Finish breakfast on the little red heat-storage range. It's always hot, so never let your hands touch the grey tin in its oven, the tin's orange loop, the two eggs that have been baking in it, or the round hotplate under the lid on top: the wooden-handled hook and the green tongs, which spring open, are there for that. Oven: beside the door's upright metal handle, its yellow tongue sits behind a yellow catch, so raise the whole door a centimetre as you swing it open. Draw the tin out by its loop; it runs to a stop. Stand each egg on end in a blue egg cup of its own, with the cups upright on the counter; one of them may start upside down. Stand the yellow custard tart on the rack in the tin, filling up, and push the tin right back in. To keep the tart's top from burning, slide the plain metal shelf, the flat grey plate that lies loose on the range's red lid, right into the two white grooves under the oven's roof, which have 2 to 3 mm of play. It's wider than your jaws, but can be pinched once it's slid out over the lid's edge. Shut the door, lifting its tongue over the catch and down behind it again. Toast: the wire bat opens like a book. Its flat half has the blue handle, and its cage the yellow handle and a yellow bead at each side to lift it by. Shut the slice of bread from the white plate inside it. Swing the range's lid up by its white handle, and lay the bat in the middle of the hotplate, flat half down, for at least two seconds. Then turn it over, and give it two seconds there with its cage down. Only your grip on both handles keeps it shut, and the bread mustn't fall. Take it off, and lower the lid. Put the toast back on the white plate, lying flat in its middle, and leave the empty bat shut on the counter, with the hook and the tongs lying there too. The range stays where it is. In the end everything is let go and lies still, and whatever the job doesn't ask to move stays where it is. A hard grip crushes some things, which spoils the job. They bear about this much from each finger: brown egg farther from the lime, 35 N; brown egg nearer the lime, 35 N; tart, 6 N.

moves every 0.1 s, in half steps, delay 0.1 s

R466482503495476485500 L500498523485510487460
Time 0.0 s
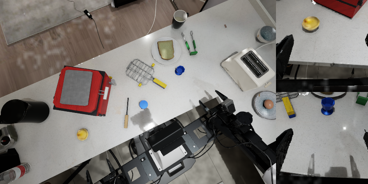C580 R592681276454535581587501549102 L447680193452532582587504549101

R432462507490452473500 L502498549470520471460
R409458515485440470467 L506504575459528467460
R401466520485436470467 L511512585459530472476
R393482522485434473480 L516530590455526479488
R387490525486434476500 L545540602455536481500
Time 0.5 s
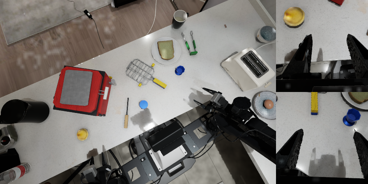C580 R571673277430553548550488586069 L447682207476563573594496534046

R384510526486436480500 L575556607455544486500
R373522520486432485500 L579568603454540492500
R373544513486434488500 L587576582458536497500
R371554507486434492500 L593580572462534501500
R378568495487438495500 L601586553468534504500
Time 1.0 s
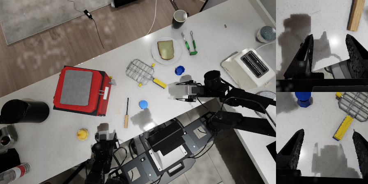C580 R542677281422563501494491599069 L465697229500586551600497505045

R383578491488442498500 L606588544469532505500
R392590475486444501500 L568556523481520505500
R399596467485448503500 L527522509492508502500
R410604456485450505500
R418608451484452507500
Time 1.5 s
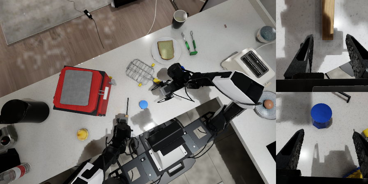C580 R518695276429558460449497586069 L479708234503593538600500491045

R450574467489472503500
R480536486495492497500
R495502497
R495494501
R496496500
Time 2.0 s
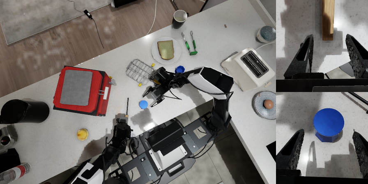C580 R512705271434555449439501579069 L479708234503592538600500491045

R496496500
R497498498
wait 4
L501522510
L501542522
L501550519
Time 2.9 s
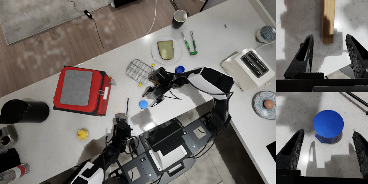C580 R511705271434555449439501579069 L479710237504592540600500492045

L499544509
L501534505
L501530505
L502520501500502500460
L501510498500502500460
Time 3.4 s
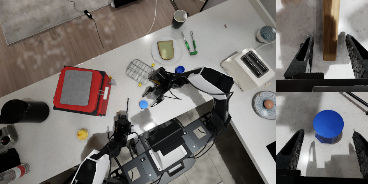C580 R511705271434555449439501579069 L479718240503592539600500491032

L500504496498502499468
L499504497498500499481
L501502498500500500481
L499502497499500502481
hold
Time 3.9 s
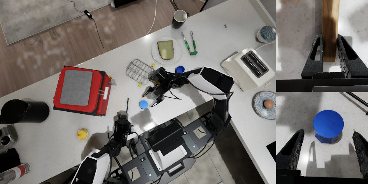C580 R511705271434555449439501579069 L479718240504592539600500491020

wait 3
R484512491 L501474498
R470522480 L500446500
R467526477 L477412496504512489490
R475526479 L455392497509520475490
R481520485 L428386484513522485490
R483516486 L422388476518526497490
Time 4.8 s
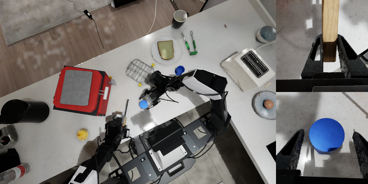C580 R505709267434555449439500580069 L473701235518591537596491475020

R491510492499498502475 L423390465523522504490
R496506495499498502475 L422390462527516509490
R498504499500500500486 L426390464529502510490
R499502502500500500493 L425388466528486507490
R500502500500500500493 L428384473526468499490
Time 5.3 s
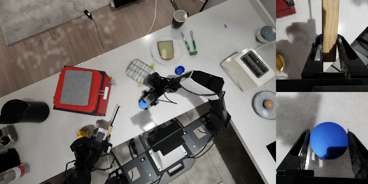C580 R504710266434555449439500579052 L456677225520584550592500462020

R500502500500500500493 L427382479526450492490
R500494500 L452424491516466496490
R500484500 L475468495508486502490
R504482500509494489490 L496494500
R507480500519486479490
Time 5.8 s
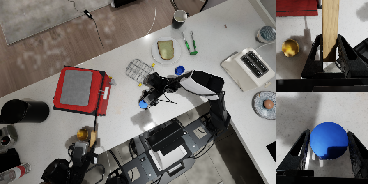C580 R505710266437558449438501579052 L447662223512577563598500482020

R511476497536476465490
R516472496546470455490
R521474491552468454490
R521480491553468456490
R525494489556466458490
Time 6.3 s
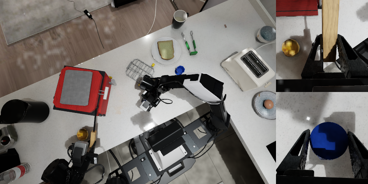C580 R511706267476593471422499562052 L447662223512577563598500482020

R528502488557466461490
R530512487559466465490
R531518490561466466490
R527524490563472467490
R521530491565480468490
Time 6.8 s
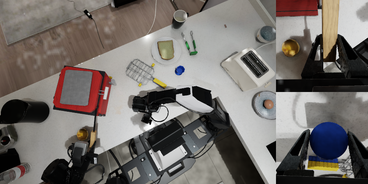C580 R518710267508597525408498539052 L447662223512577563598500482020

R510522490536488481490
R504514489509492492490
hold
R501494503
R501496503
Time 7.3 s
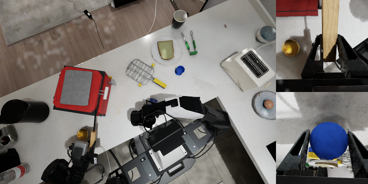C580 R519713265514590540406500534052 L447662223512577563598500482020

R502496504
R502496504
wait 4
R501506503515500495490
R501512503529500489490
R500524493518498489490
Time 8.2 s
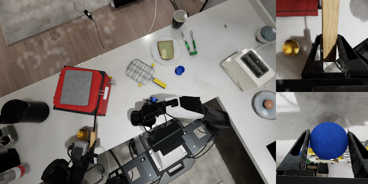C580 R520712268517585550406498535052 L447662223512577563598500482020

R498530487503496495490
R499516497
R498506499
R501504498500502500518
R501504498500502500518
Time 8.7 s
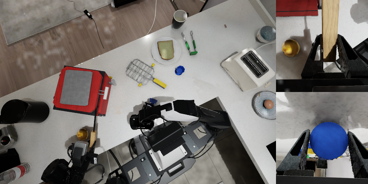C580 R519715266517584552406499533056 L447662223512577563598500482020

R501504498498500499513
R501504498
hold
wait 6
R501500503485500505500
R501500505471500511500
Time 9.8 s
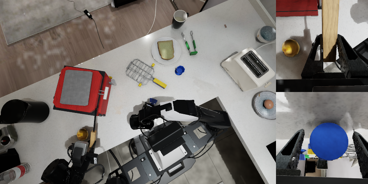C580 R519717265517586548405501532069 L447662223512577563598500482020

R503490515453510522500
R503482518437518529500
R506480526434528534500
R506480529436536535500
R507486527439536539500
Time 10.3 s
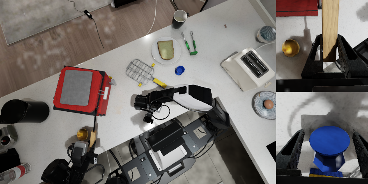C580 R519715267497600494412501547069 L447662223512577563598500482020

R507490527440536540500
R512496528443536543500
R510500527444536546500
R514504524448534546500
R515508522453532547500
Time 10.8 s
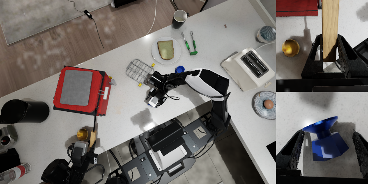C580 R519713271452573452429499571069 L447662223512577563598500482020

R514510515467524534500
R513514510480516519500
R505506503491508508500
R503504499
hold
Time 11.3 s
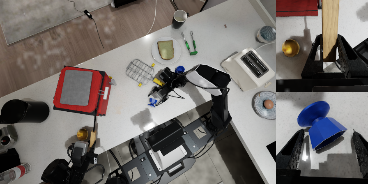C580 R520714274434555449439500579069 L447662223512577563598500482020

hold
hold
R501500498500478500500
R502500497500456500500
R496502507498450499500
R495504509498450496500
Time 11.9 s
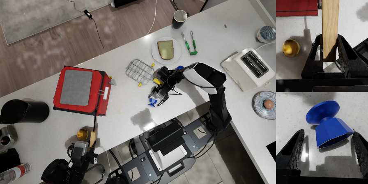C580 R522714272448554434421498561069 L447662223512577563598500482020

R496506507498448496500
R495506504498448496500
R496506500498468496475
R492506498499490497475
R499502497501498498486
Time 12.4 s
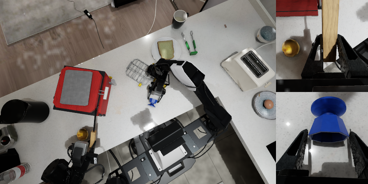C580 R522715274471554421406500534051 L447662223512577563598500482020

R498500499502498501494
R499500497500498500494
R499498497500498500494
R498490499502498501504
R500482500
R500478500514500496500
R499476502528500491500
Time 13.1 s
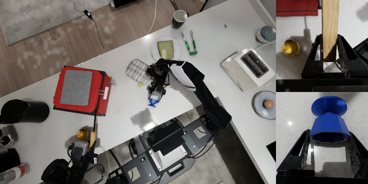C580 R522714274474558423406502534051 L447662223512577563598500482020

R504468500549504487500
R510462499563508483500
R516458496569508480500
R519460490567508479500
R522468485566508478500
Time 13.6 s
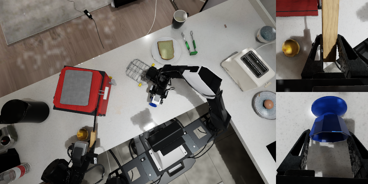C580 R525709275487593466409502542051 L447662223512577563598500482020

R521474484564508477500
R520486481562508473500
R521496480561508470500
R517508478559504465500
R509520475558502459500
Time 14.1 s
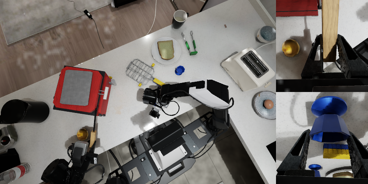C580 R532706274512596523415498552051 L447662223512577563598500482020

R498522480547498467500
R493522484534494473500
R498520492517496487500
R498522496503498495500
R501514498
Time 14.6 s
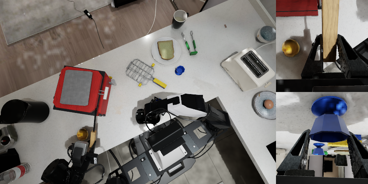C580 R531710271527584548414499550051 L447662223512577563598500482020

R500510500
R501512498498502499518
R501512498498502499519
R502508501498500499513
hold
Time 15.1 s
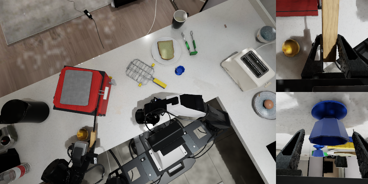C580 R531712271527584547414499551069 L447662223512577563598500482020

hold
hold
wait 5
R492474486
R485448473
R462440478494506515500
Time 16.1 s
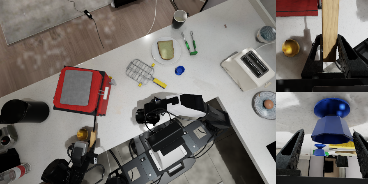C580 R531707270529584547414500552069 L447662223512577563598500482020

R447446493487514527500
R434452518481526542476
R426454536476532553476
R420456547475536560486
R420454547475536560500
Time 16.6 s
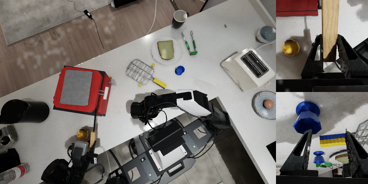C580 R515697272505596526429485569045 L447662223512577563598500482020

R421454545474536557500
R423454546474536557500
R424454549474536557500
R425454547475534555500
R428456546475534555500
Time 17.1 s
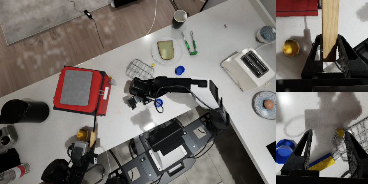C580 R495686282461592507464477590045 L447662223512577563598500482020

R429462544474534554500
R430462545475534552500
R430462545475534552500
R430464543474532554500
R431466541475532552500
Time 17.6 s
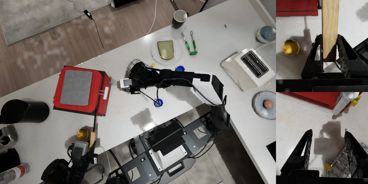C580 R477675292424565505501493600045 L447662223512577563598500482020

R460484526485520531500
R487504506496504507500
R499510497
R498504499
R500504500
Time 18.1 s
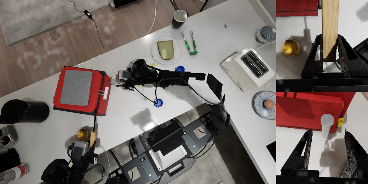C580 R472673295416554508510500600045 L447662223512577563598500482020

hold
hold
hold
hold
hold
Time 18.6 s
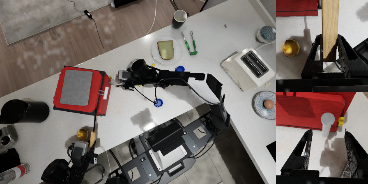C580 R472673295417555508509500600045 L447662223512577563598500482020

R483516502
R466532503
R462538501
R469532498
R475520499
R477514500
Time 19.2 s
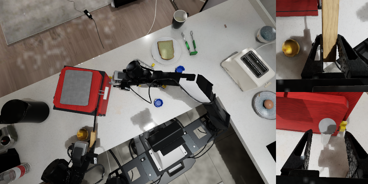C580 R465680297417555508509500600045 L447662223512577563598500482020

R485508498500500500464
R491506495500500500464
R496502495500500500478
R499500502500502500494
R499500502500502500494
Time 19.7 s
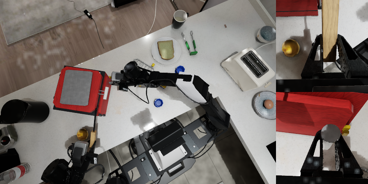C580 R463681296417555507508500600016 L447662223512577563598500482020

R499500502500502500494
R499492502
R499482502
R499474502
R499468502
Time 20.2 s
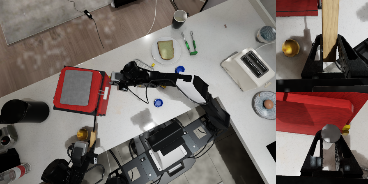C580 R463681296418557507509500600016 L447662223512577563598500482020

R499468502
R499472502
R499476502501500505490
R499476502501502505490
R499476502501502505490
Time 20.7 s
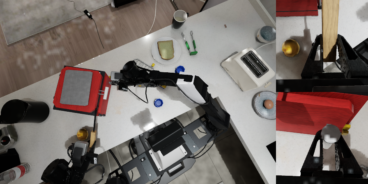C580 R463680296418557507509500600016 L447662223512577563598500482020

R498476503501502505490
R498478503
R498482503
R498486503
R497490501
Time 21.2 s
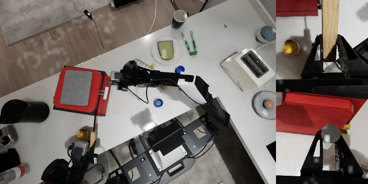C580 R463678296418556508510500600016 L447662223512577563598500482020

R497494501
R497496501
hold
hold
R507498500499504502490
R514498496499508502490
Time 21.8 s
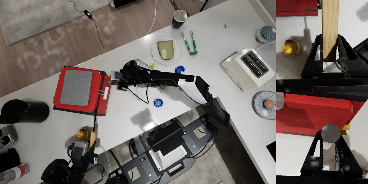C580 R463677296417555509510500599016 L447662223512577563598500482020

R528500491500516500490
R537498487498522499490
R543502481499524497490
R542504478499524497504
R555516469501522498500
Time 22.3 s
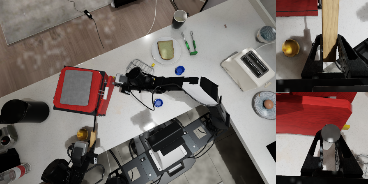C580 R470677293420555523528500596015 L447662223512577563598500482020

R567528460501520498490
R572528447498502496490
R571522440498486492490
R566516434500480493490
R559512430499480495490
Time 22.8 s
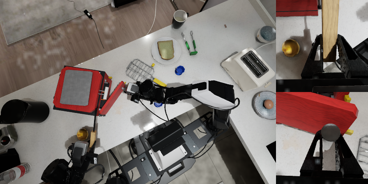C580 R483678282419552526530500595016 L447662223512577563598500482020

R554516422500480493490
R548518419500478493490
R541518413500476493490
R533518406500474493490
R522518409500476493504
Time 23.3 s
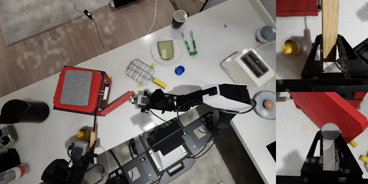C580 R492677267416552516518499598016 L447662223512577563598500482020

R516520408498474492490
R509522424498478492494
R504518440499482495494
R503516455499486495518
R502514469500488496518
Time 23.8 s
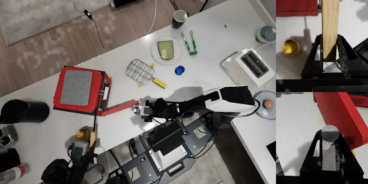C580 R494679255416554506507500600021 L447662223512577563598500482020

R503516483500494496513
R509526489501496491500
R510530490500496488500
R511532488500496488500
R508524491501496491500
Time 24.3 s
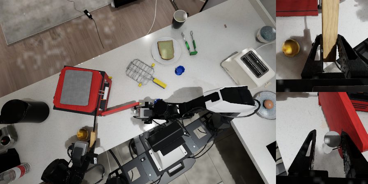C580 R493678255415552505506500600034 L447662223512577563598500482020

R504516493
R502510497
R501506498
R503504499
hold
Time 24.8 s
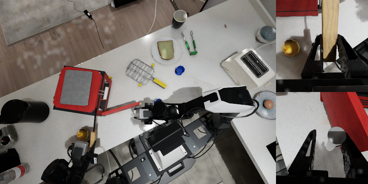C580 R493679254416554504505500600034 L447662223512577563598500482020

hold
R524484498
R551470495
R546436508495494504500
R528410523489488507500
R499394550490482510473
R480386571496476511473
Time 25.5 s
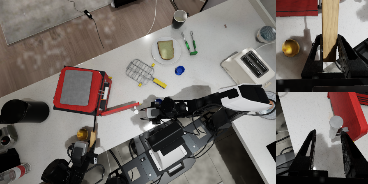C580 R501667254417554490492505600022 L447662223512577563598500482020

R467416582503472506485
R462446582510468503500
R457504572511460497500
R454542564512456495500
R456592549508452491500
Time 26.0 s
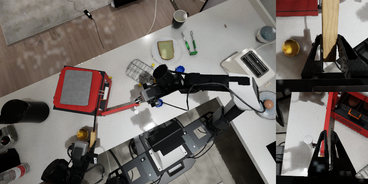C580 R493657269423553464456497590005 L447662223512577563598500482020

R461620533504450489500
R471624514498458487500
R479612500495468488500
R494566478498482492500
R504526465498496496500
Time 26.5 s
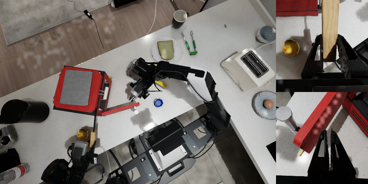C580 R488680270443557441428500570005 L447662223512577563598500482020

R513498461
R516492463502502501500
R519494455
R519494442502504501500
R516494431499504502500
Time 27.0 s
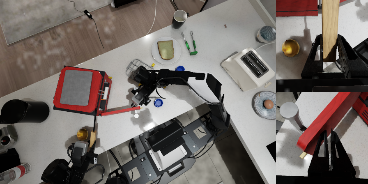C580 R491681260442558443430501572004 L447662223512577563598500482020

R513494429499504502500
R507494428
R502494428502502501500
R494496430502504501500
R490496432499504502500
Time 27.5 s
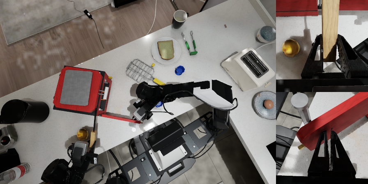C580 R491680244439558446433500575004 L447662223512577563598500482020

R487496442
R487498454501502503500
R487500470
R492502477
R496502491
